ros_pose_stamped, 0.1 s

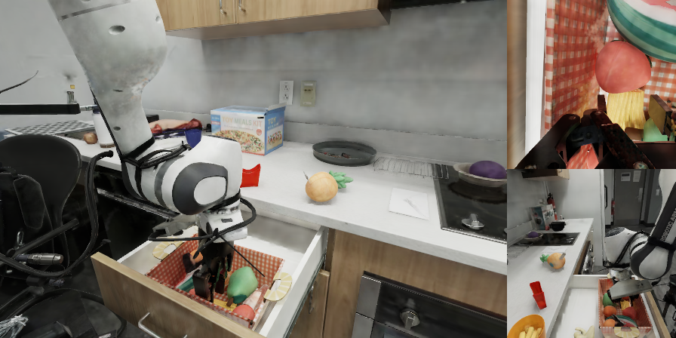R 409 39 86, -16 -5 -99, 89 43 -17, 48. Camera 173 -346 551, 64 68 -36, 73 -69 -1
pose: {position: {x: 0.4095, y: 0.0387, z: 0.0864}, orientation: {x: -0.530, y: -0.843, z: 0.065, w: 0.055}}
gripper: {position: 0.0478}

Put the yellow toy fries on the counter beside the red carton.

pose: {position: {x: 0.4124, y: 0.0377, z: 0.0672}, orientation: {x: -0.547, y: -0.831, z: 0.083, w: 0.060}}
gripper: {position: 0.0476}
